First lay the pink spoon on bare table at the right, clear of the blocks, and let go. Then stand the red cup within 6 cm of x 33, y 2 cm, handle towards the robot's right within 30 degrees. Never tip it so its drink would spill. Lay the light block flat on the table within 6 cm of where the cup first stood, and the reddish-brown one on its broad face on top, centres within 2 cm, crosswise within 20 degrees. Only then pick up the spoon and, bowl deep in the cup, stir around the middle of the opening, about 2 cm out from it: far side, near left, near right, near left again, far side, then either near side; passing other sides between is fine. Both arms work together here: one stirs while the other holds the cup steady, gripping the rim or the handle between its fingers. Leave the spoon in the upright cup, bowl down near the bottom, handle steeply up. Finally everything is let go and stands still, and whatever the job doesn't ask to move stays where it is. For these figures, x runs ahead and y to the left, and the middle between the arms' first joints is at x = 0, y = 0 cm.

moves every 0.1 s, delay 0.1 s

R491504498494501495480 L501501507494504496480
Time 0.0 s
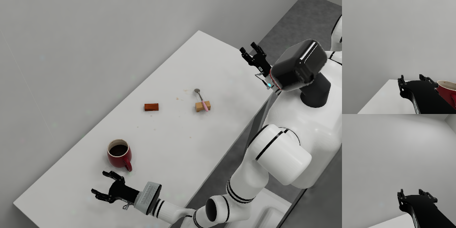C553 R576745517443469576575518563062e634719447 L440765379409500541541500591062e534717334

R481509495488502491480 L502501513488508493480
R479510493484502490487 L502500510486510491487
R481510494483503490500 L501502507486509491500
R481511494484503490500 L501501509486509491500
R480511494484502490500 L502501512486509490500
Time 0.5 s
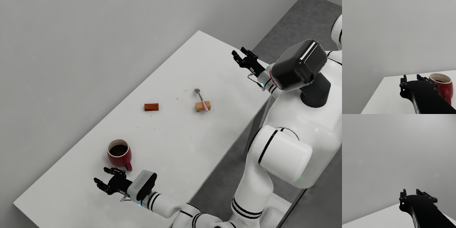C553 R566749514444496583581518556043e648715445 L441766386417521552555513583043e537713318

R479513490484502490500 L502501513486510490500
R479513486484503491500 L504503515487510490500
R479514481483504492500e488507486 L506503516487509490500
R480514478483504492500e481508493 L511505521488510489500
R479515474483503492500 L512507525488511489500
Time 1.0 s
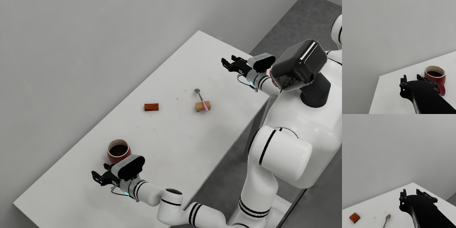C553 R556756509451529582587514547043e648716437 L441766391431547555570524567043e543716321

R480515471484503492500 L506501523486511491500
R487509481490503497500 L501498513491506496500
R489509480490503497500e478506510 L499497510492506497500e473492496
R490514474489503492500e471507513 L501501509490507494500e464487495
R486509475491501494500 L497497508489508496500
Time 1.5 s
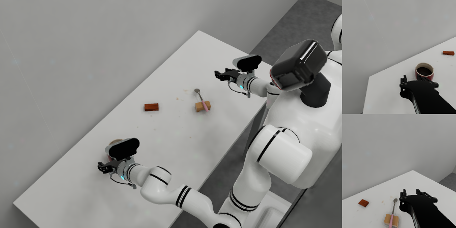C553 R550763497461552576591511539043e636720436 L444768400447566553581524553043e534716328

R487510473491501495500 L498497508490507496500
R489514470489502493500e463502529 L501500510490507495500
R488512470490501494500e460499531 L500499511490507495500
R488511472492501493500 L500499511490507495500
R490513472491501492500 L500498511490507495500
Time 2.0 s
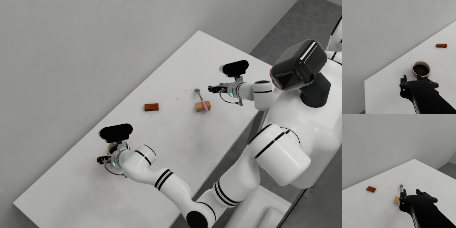C553 R544770483470569566594508534043e619721445 L445768404459579546589524538043e519710331

R488511471491501493500 L500498510491506495500
R493506482495500496500e473491515 L499497507495504497500
R494504486496500497500 L500498505496503498500
R496506488496501496500 L501500504495503497500
R495506486496501497500 L500499506495504498500
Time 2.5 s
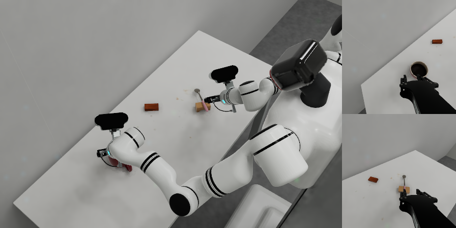C553 R541775472478579557595503532043e604717452 L445768407469587539594521528043e509704338

R495504488496500498500 L499498505496503498500
R497503490497500498500 L500499503497502498500
R498503492498500498500e487493507 L500499502
R498503493498500498500e487492508 L500499502498502499500
R498502496 L501500502497502499500
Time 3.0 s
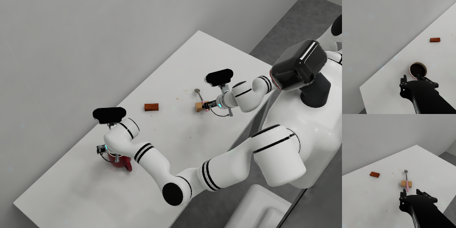C553 R539777467482583553595501531043e597714453 L445768409473590535595520523043e506700343

R498502496498500498500 L500499503
R498503493498500498500e489493506 L500499502498501499500
R498502495e488491509
hold
R499499502
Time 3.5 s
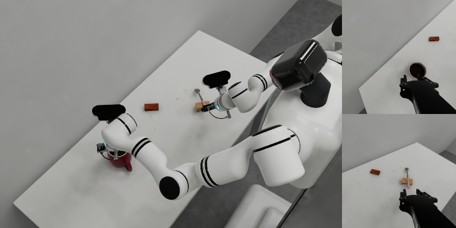C553 R538778464484585551595500531043e592711456 L445768410475591533596519521043e504698345

hold
hold
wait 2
R498512509499500500487
R497524518499500500487
R500521519501501500492
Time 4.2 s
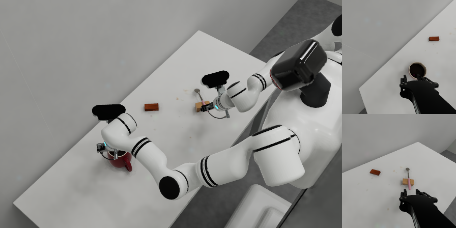C553 R537781467483585550595501531035e592711457 L445768410475591533596519521043e504698345

R498520516e497493511
R496521514e494492512
R496516515
R498507507500499500470
R499501501500499500470
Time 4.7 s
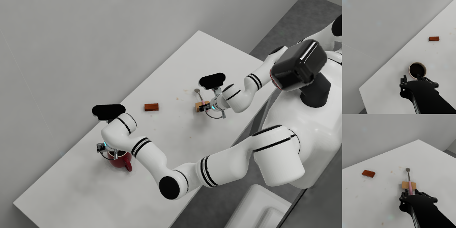C553 R536790474484585551595500530025e592709461 L445768410475591533596519521043e504698345

R500500500500500500481
R501500500500500499490
R500500500500500500490
R500500500500500500490
R506483500
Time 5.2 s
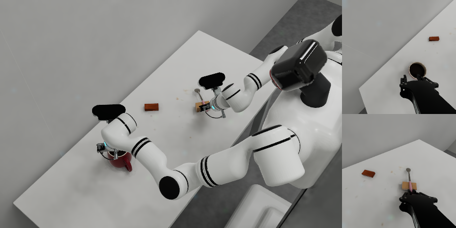C553 R536791474484585551595500531011e592709461 L445768410475591533596519521043e504698345

R511465501
R509475505
R504492506e498494509
R502500502e497496505
R499499502
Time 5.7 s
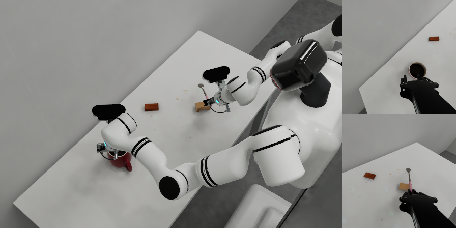C553 R539782474484585550595500530011e593707465 L445768410475591533596519521043e504698345

hold
hold
R485500497497497503490
R470500493494494506490
R466499493494494507490
R467500493494495506490
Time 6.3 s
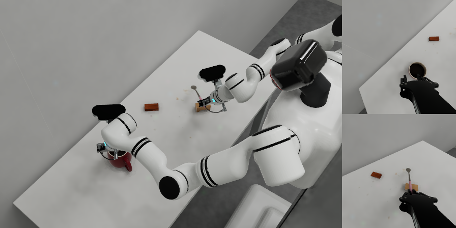C553 R531782472476586545593507535011e592706467 L445768410475591533596519521043e504698345

R465500492494494507490e492489508
R466500493494494507490e492489509
R467499494494494506490
R465499493494494507490
R466499492494494507490
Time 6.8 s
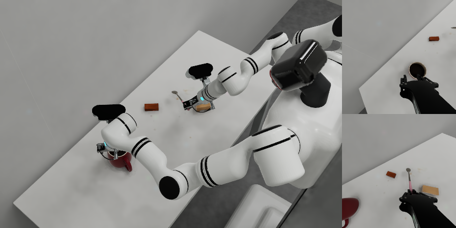C553 R514782468462587532587522544011e589702470 L445768410475591533596519521043e504698345

R467500493494494506490
R466500493494494507490
R468499493494495507490
R481500495496497504490e493492502
R484499495497497503490e492492502
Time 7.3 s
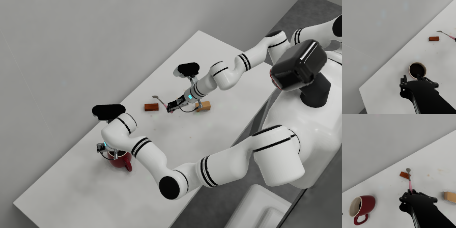C553 R498782464450584519579536549011e587700470 L445768410475591533596519521043e504698345

R483499496497497503490
R484499497497498503490
R487500496497498502490
R489500495498498502490
R491499496498498502490
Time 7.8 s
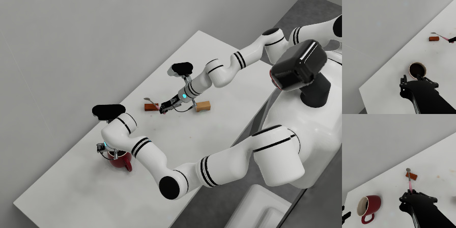C553 R491782463446583514575541551011e585698470 L445768410475591533596519521043e504698345

R493500495
R493500497498499502490
R493500496
R494500496498499501490e494494500
R495500496e494493501
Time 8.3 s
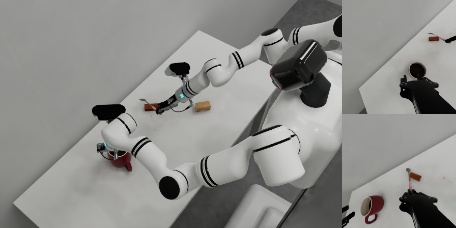C553 R487782462443581510573545552011e583697469 L445768410475591533596519521043e504698345

R497498500
hold
hold
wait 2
R494508501
R487516502
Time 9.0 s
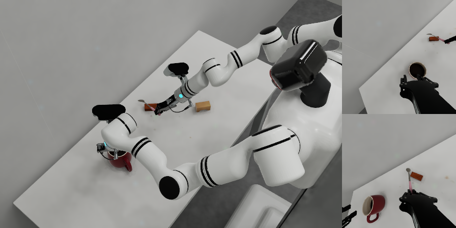C553 R486782462442581509572546552011e582696469 L445768410475591533596519521043e504698345

R490516497
R496511492
R499510495
R499511497
R507507497
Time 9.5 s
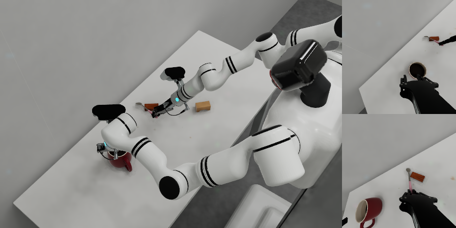C553 R483789463443581510573545552011e579697463 L445768410475591533596519521043e504698345

R515502496
R523501503
R527501507e521502524
R528501506e522502522
R525500506
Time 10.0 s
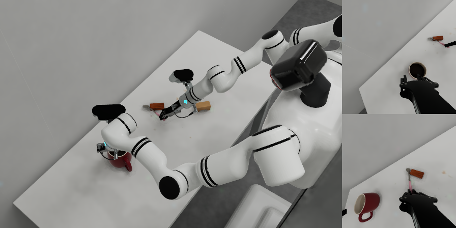C553 R492790461442581508572546551011e585699469 L445768410475591533596519521043e504698345

R519501505
R507486503
R497470502
R494476502
R498493503
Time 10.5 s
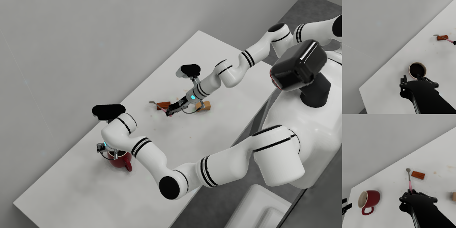C553 R497785462442581509572546552011e591698475 L445768410475591533596519521043e504698345

hold
hold
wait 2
R509501512504502498490
R517501525507503496490
R522501533509504495490
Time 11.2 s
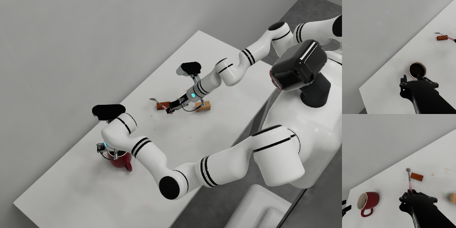C553 R499783465444582512574543552011e591697477 L445768410475591533596519521043e504698345

R515500524506503497490
R515500522506503496490
R518500527508503495490
R521500534510504495490
R514500523506503497490
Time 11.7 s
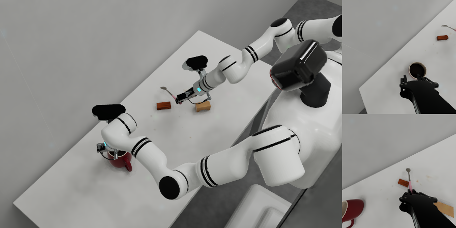C553 R508784479452584526580530552011e593696479 L445768410475591533596519521043e504698345

R515500522506503496490
R518500527508503495490
R521500533509503495490
R514499523506502497490
R515500523506503496490
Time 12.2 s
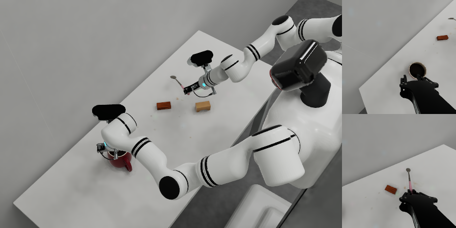C553 R516784490459583538584518551011e594695481 L445768410475591533596519521043e504698345

R518500526508503495490
R522500533509504495490
R514499522506503497490
R514506522505503497490
R515511523505502497490
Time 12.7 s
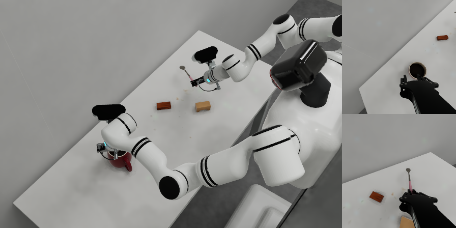C553 R525784502468581549588506547011e596694482 L445768410475591533596519521043e504698345

R517513522505502497490
R508508510
R504510505
R503512505
R506513506
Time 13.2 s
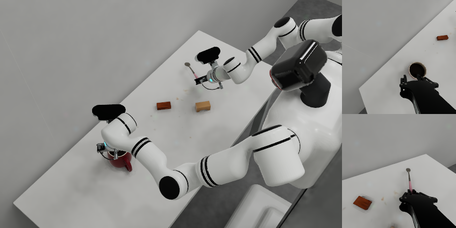C553 R531790511472579555589500545011e597696481 L445768410475591533596519521043e504698345

R503511504
R502509502
R501507502
R501506502
R502506502
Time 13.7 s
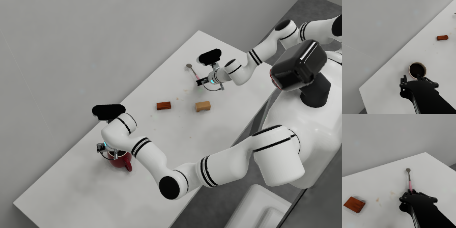C553 R533794513472579555589500545011e598698480 L445768410475591533596519521043e504698345

R502506501
R502506501
R500504500
hold
hold
